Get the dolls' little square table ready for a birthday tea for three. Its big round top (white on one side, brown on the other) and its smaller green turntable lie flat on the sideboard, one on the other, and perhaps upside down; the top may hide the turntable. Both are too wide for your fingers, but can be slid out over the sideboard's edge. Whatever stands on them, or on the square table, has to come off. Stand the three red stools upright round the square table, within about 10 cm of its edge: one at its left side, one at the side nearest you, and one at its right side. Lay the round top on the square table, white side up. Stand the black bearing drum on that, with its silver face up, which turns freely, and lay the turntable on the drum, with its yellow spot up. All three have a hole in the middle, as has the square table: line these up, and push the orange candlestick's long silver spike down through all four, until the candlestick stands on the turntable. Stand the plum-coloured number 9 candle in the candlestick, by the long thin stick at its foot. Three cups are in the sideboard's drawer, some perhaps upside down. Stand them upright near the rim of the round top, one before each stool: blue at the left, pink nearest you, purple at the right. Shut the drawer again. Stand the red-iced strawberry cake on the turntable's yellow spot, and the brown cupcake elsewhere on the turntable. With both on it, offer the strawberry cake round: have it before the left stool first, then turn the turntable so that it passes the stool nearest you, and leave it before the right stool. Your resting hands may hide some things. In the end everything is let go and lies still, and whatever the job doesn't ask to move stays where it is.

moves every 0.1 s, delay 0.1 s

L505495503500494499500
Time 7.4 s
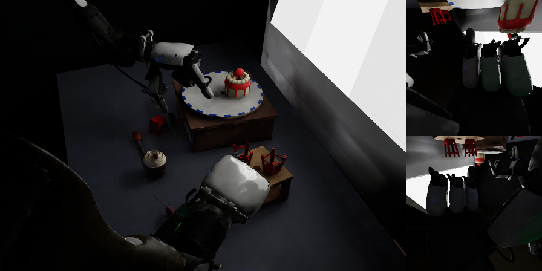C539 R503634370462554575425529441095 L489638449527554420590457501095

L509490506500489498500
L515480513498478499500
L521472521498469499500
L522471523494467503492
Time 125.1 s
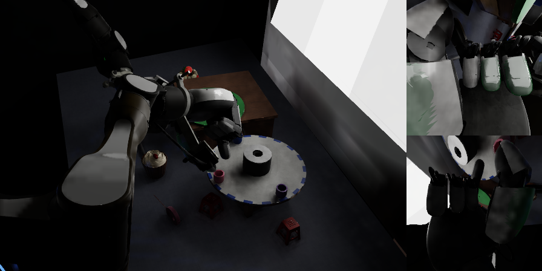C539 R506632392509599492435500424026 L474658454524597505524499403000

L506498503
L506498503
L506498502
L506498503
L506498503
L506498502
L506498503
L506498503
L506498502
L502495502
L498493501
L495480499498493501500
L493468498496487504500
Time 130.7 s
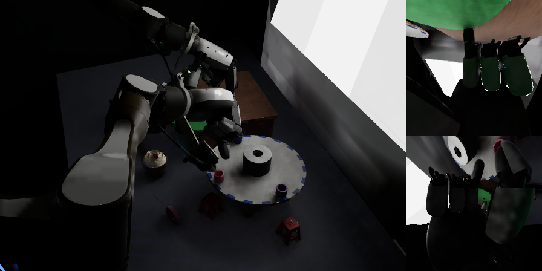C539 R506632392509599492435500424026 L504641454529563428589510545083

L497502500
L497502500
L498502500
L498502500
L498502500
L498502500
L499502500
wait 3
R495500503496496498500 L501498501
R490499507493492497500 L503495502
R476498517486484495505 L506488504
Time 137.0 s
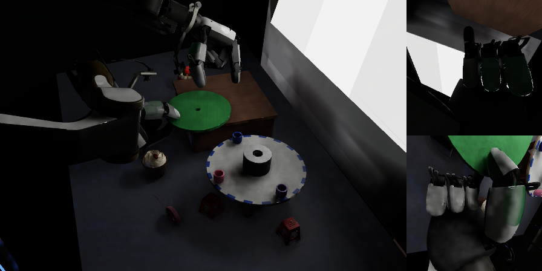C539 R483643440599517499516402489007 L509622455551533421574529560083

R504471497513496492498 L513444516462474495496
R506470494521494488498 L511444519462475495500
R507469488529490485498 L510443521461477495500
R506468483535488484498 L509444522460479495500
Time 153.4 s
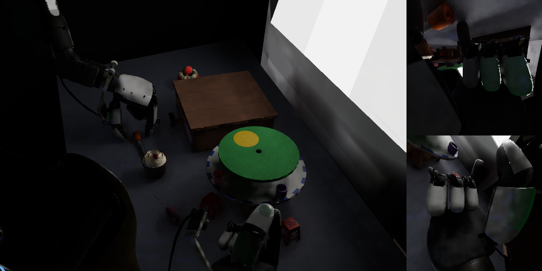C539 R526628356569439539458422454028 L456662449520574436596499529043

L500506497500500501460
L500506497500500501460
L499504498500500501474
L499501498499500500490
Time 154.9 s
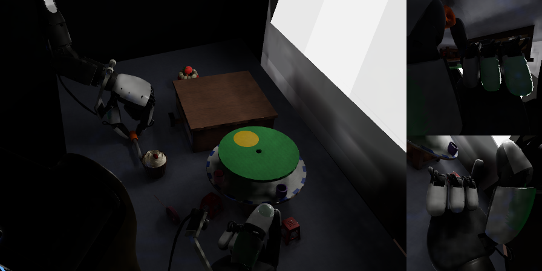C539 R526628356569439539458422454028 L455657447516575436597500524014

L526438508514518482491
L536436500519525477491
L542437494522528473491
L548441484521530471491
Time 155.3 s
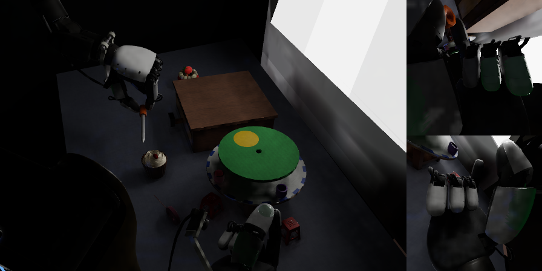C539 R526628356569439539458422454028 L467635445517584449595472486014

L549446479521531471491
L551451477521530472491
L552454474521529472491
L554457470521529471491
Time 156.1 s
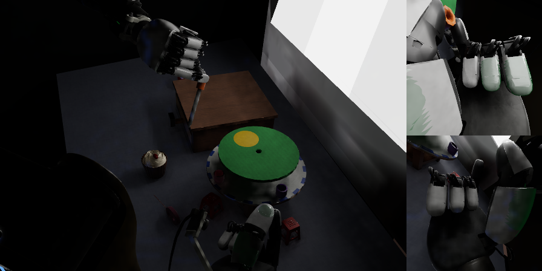C539 R526628356569439539458422454028 L506605424553582479509470405014

L555478444521533475491
L547490442517529480491
L541499442514525485491
L526506453509517491491
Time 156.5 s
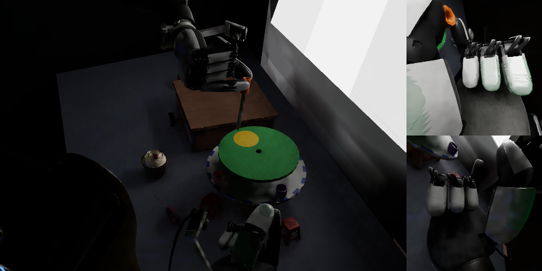C539 R526628356569439539458422454028 L523603407566572478472497404014

L516507463504510495491
L505504478501506499491
L501503490
L499500497
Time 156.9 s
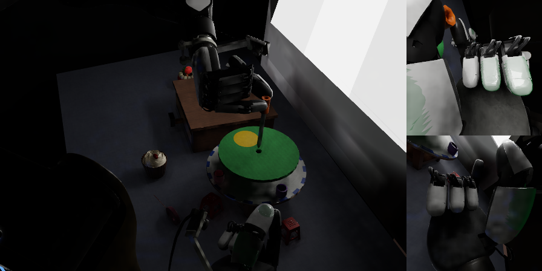C539 R526628356569439539458422454028 L526604400567570475466499406014

hold
hold
hold
hold
hold
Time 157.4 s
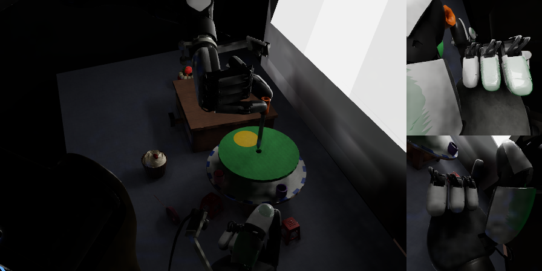C539 R526628356569439539458422454028 L526604400567570475465500406014

hold
L500501500501500499491
L499503500503500498491
L499504500504500498491
L499504500505500497491
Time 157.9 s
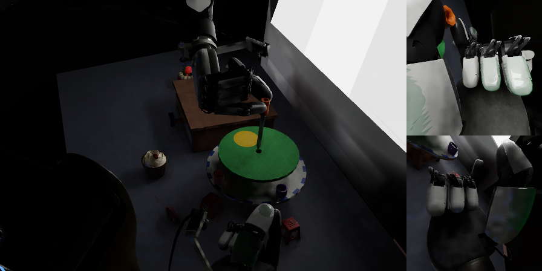C539 R526628356569439539458422454028 L526605400568570477464504407014

L499503501504499497491
L499502501503499498491
L499501502
L500501502
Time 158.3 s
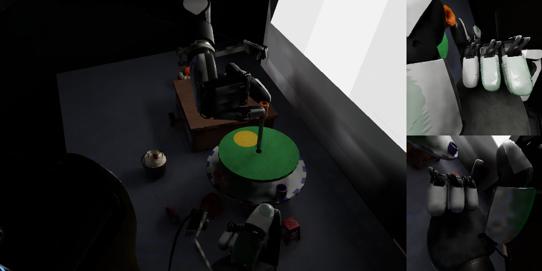C539 R526628356569439539458422454028 L525606399569569480465508407014

L501500502
hold
L501501501499500500491
L501502501498500501491
L502506502
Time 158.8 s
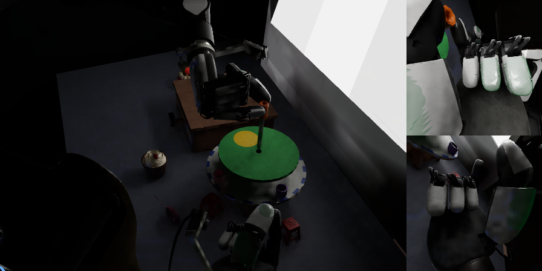C539 R526628356569439539458422454028 L526606401569569480466507406014

L501508501498500501491
L500507498
L500507498
L500507498
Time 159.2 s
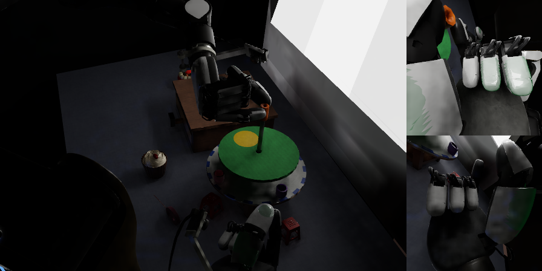C539 R526628356569439539458422454028 L526609401569569479466506406014

L500507499
L500506499
L500505499
L500503499
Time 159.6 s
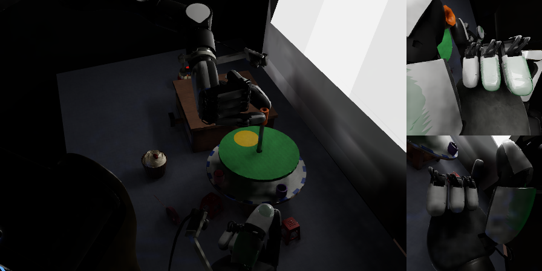C539 R526628356569439539458422454028 L526611401569570479466506406014

hold
hold
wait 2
L500502499
L500504499
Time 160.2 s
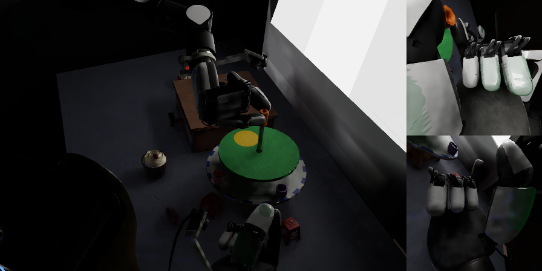C539 R526628356569439539458422454028 L526611401569570479465505406014

L499509500
L498512501501500499491
L498515502
L499514501
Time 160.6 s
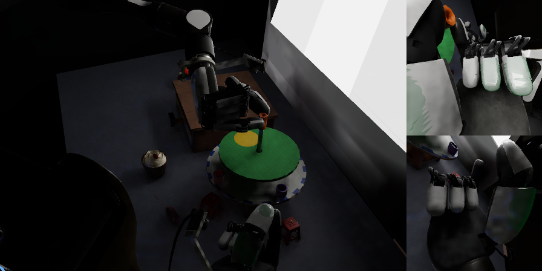C539 R526628356569439539458422454028 L526615401569569479465506406014

L499511501
L500509501
L500509501
L500509501
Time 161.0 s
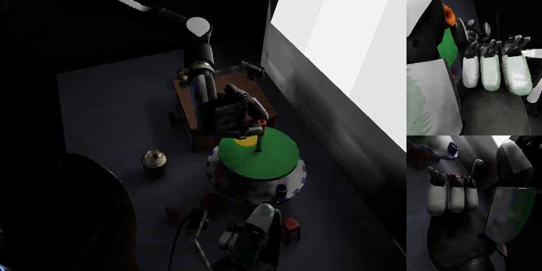C539 R526628356569439539458422454028 L525618401569569479465506406014

L500507500
L500506500
L500503500
hold
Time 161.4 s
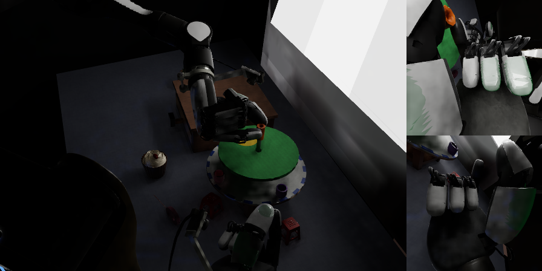C539 R526628356569439539458422454028 L525620401569569479465506406014

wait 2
L500501501
L500502501
L500504501
L500506501
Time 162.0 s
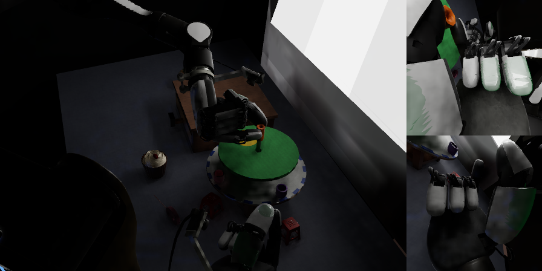C539 R526628356569439539458422454028 L525621401569569479465506406014

L501509501
L501511501
L500512501
L500510501
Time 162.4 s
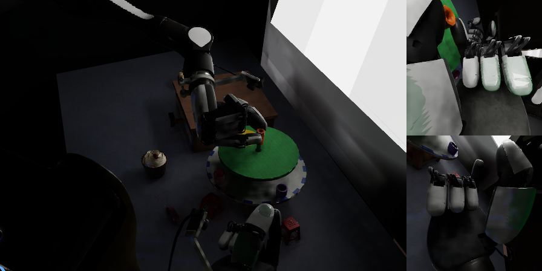C539 R526628356569439539458422454028 L526624401569569479465506406014

L500510501
L500507500
L500507500
L500507500
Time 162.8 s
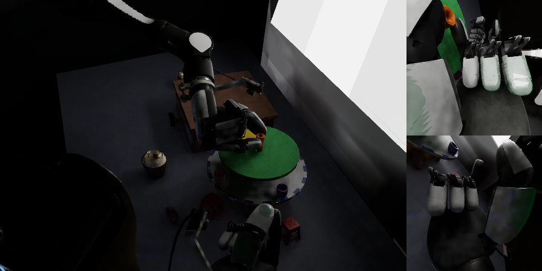C539 R526628356569439539458422454028 L526627401569569479465506406014

L499506500
L499505500
L500504500
L500503500
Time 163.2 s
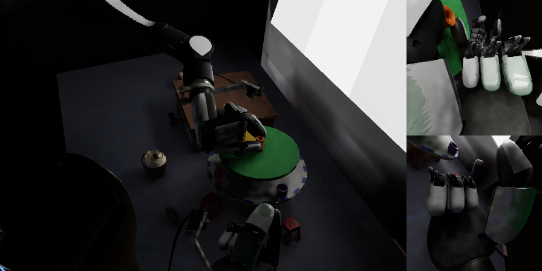C539 R526628356569439539458422454028 L526628401569569479465506406014

L499502500
L499502501501500500528
L500502500501500500528
L500502501501500500519
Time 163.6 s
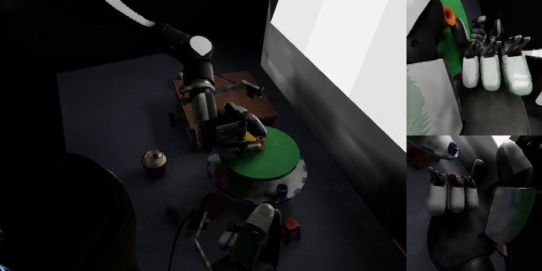C539 R526628356569439539458422454028 L526628401569569479466507406025

L499500500500501500512
L500499499500501500508
L500499500500500500506
L500499499500500500505
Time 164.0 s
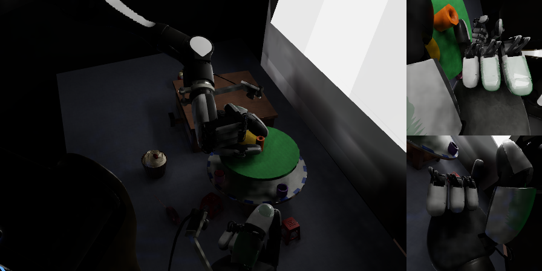C539 R526628356569439539458422454028 L526629401569569479465507406030

L500500500500500500505
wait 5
R498501502504502504500 L497495501
R496502503507503508500 L494490501
R490504507516506518500 L488482509499498501500
R486506510523509525500 L483476517499495503500
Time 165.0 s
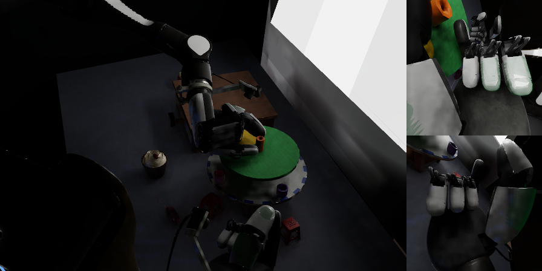C539 R526629355578444527464423447029 L523626401568570479465506406031

R481508514527511530505 L479477535497486509500
R479510515529512532505 L477478549496477513500
R478509516530513533509 L476483563493469518507
R478509516530513533509 L475485570490464520507
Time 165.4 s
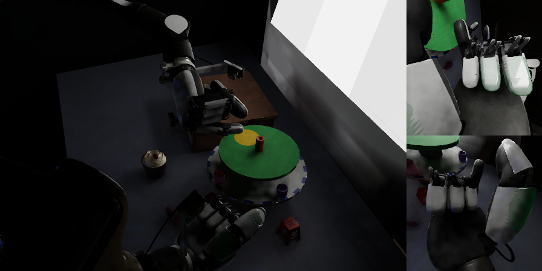C539 R519634359599486491484442420031 L513620417552585492498492400033

R477508516530513532511 L476488572487461519512
R477507516530514532510 L476489570485461518511
R477507517529514532512 L477493566482461517515
R477507517529514532511 L478494564481461516512
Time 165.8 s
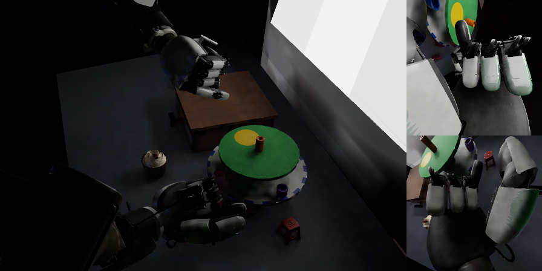C539 R512638364591533475485470406037 L505618438531595492545478414041

R477507516529515532513 L478499561480461515515
R478506516528516531511 L480500559480461513512
R478506516527516531513 L479504555478461513516
R478507516527517531511 L481505554479461511513
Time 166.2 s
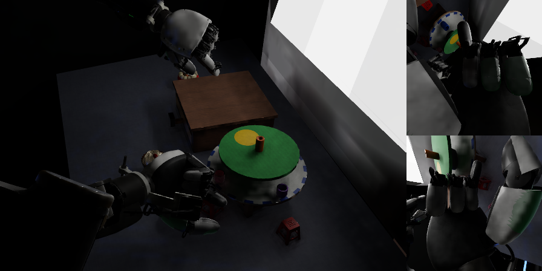C539 R501644370552584483466503406046 L496619460518594470590472465053

R479507515525518531514 L481509552478461510516
R479508514524519531512 L481512552478460510513
R479508514524520532510 L480516550478459508517
R480508514523521531507 L480519550479459507514
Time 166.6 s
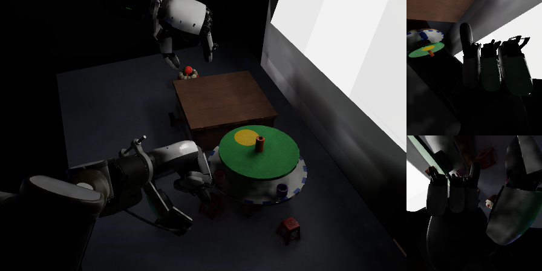C539 R491648376506599510436511424054 L490624475528581449595484527066

R482508513520520529506 L480524552485459506518
R484508511518519527505 L480528550485458505514
R489505508512514519505 L479534548487457502513
R494503504507508512505 L479539549490456500509
